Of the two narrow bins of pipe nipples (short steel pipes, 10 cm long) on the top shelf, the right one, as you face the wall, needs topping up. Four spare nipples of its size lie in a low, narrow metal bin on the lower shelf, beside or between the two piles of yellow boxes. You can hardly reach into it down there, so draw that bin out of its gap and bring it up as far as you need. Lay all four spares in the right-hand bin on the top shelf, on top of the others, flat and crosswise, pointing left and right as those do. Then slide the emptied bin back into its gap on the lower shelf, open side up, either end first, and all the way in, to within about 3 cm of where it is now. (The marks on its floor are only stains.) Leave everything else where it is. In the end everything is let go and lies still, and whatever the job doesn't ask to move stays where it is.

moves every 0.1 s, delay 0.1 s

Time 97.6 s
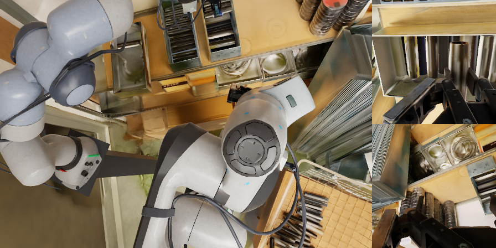C577 R520661296516588545406501533087e457617160 L490722391504600505485496599026e399631311

L499487509503498505490
L497487509503498504490
L496487508504498504490
L495487508504498504490
L495486507504498504490
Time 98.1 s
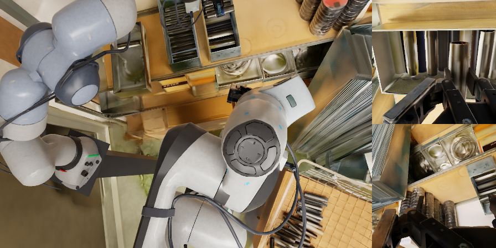C577 R520661296516588545406501533087e457617160 L492722392503600505485496599026e400633311

L496487506503499503490
L497491503
L498496502
hold
L498501499
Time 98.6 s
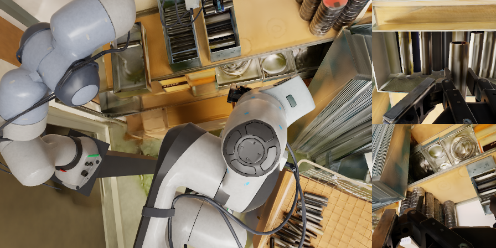C577 R520661296516588545406501533087e457617160 L491718394500600508484492598026e400633311

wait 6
L498503499
L497504498499500501490
L498516499
L499527500499500502490
L500537502
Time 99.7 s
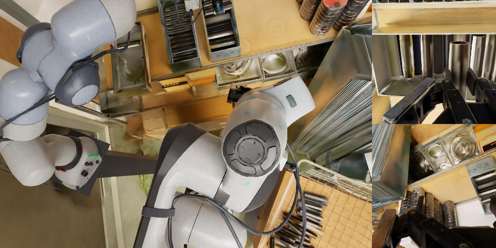C577 R520661296516588545406501533087e457617160 L490721393499600507484493598026e401634311

L502544503
L503545505
L504545506
L504540506
L503537506
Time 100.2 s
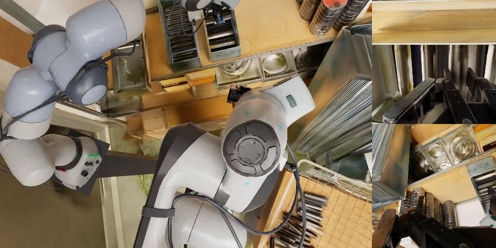C577 R520661296516588545406501533087e457617160 L489736393497600505484494599026e403639313

L503528506
L503521506
L503514506
L503509506
L503505506
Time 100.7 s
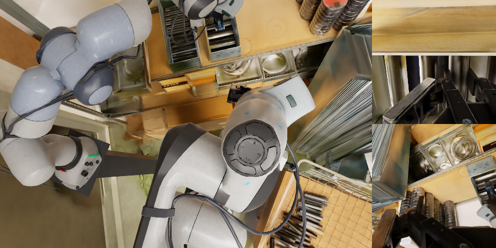C577 R520661296516588545406501533087e457617160 L489746393497600505485494599025e404644314

L503505506
L503505506
L503505506
L503505506501499499514
L503505506501499499510
L503505505501500499510
L503504504
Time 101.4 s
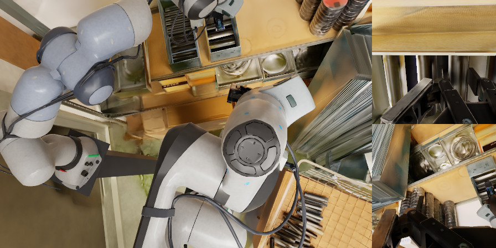C577 R520661296516588545406501533087e457617160 L489746393497600506484494599034e404644314

L503502503
L502500502
hold
hold
hold
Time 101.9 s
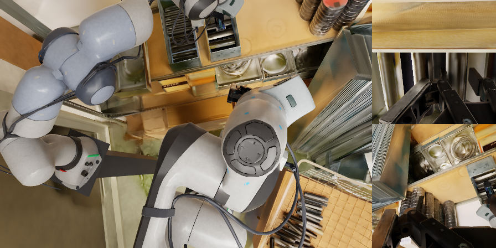C577 R520661296516588545406501533087e457617160 L490747394498600507484493598035e405646315

hold
hold
L499484498
L499467497
L499443496
L498423493
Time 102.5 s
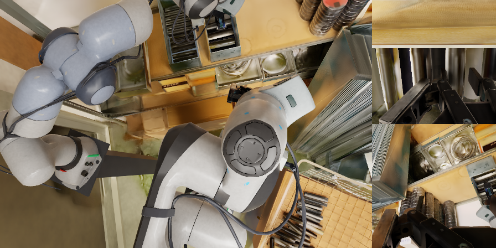C577 R520661296516588545406501533087e457617160 L491745395498600507484493598035e404645315

L489412491
L488432490
L480435488
L467456487
L454470485497501501500
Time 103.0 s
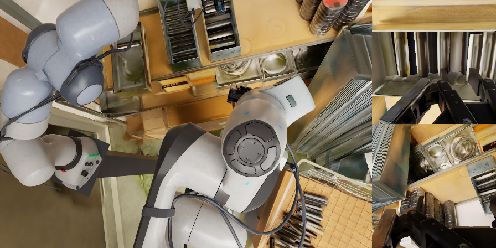C577 R520661296516588545406501533087e457617160 L490720396499600508483492598035e401635312

L443478483496502501500
L450484483497502501500
L450489481497502500500
L449492478497503499500
L446495478497503499500
